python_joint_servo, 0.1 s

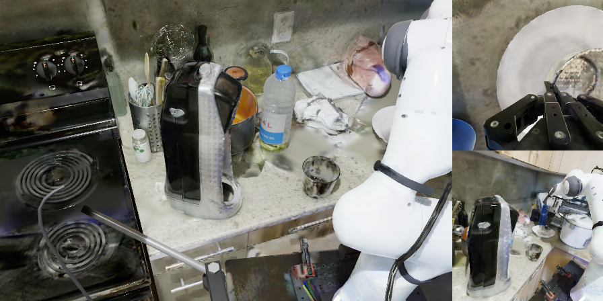R joints -19 40 -24 -92 25 120 -65, 536 -393 63, -1 15 -99, -19 97 15, 3. Camera -357 369 888, 71 -10 -70, -14 -99 1
arm.servo_j([-0.331, 0.692, -0.412, -1.598, 0.435, 2.096, -1.126])
arm.gripper.move(0.003)

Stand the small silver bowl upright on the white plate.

arm.servo_j([-0.377, 0.742, -0.378, -1.543, 0.476, 2.082, -1.177])
arm.gripper.move(0.000)
